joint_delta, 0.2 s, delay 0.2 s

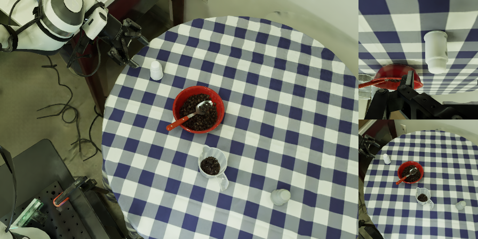R joints 77 58 -41 -96 -15 133 116, 576 315 93, 40 -59 -70, 82 57 -1, 86. Camera 346 -188 928, 21 29 -93, 80 -60 0

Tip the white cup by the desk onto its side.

R470538509502506546503488
